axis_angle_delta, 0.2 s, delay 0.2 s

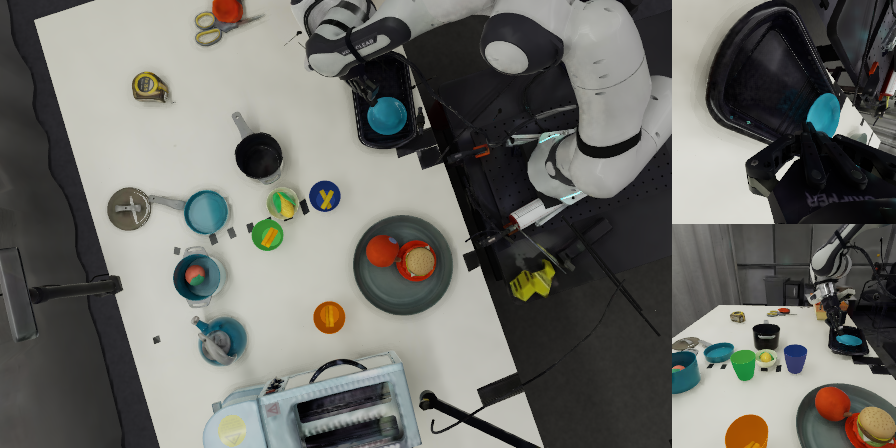R 364 -316 50, -31 54 -78, -39 68 62, 5. Camera 586 53 1369, -3 -8 -100, -95 32 0

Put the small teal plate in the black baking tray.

position: 0.2 -0.1 -0.3; rotation: -0.81 0.28 -0.52 0.6; gripper: 0.0
